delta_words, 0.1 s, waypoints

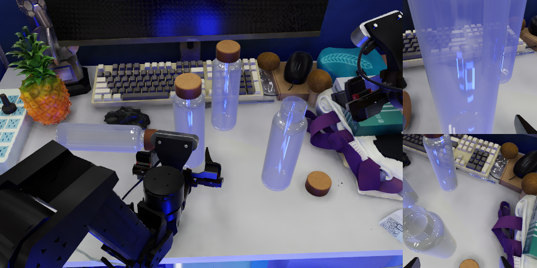R 241 364 441, -39 63 67, 86 1 50, 63. L -35 549 477, 16 14 98, 99 2 -17, 87. Camera 625, 0 72 69, 100 0 0

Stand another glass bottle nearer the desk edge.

R right 0 tipaway 0 open 1 L right 9 up 1 away 43 tipaway 1 cw 2 open 1
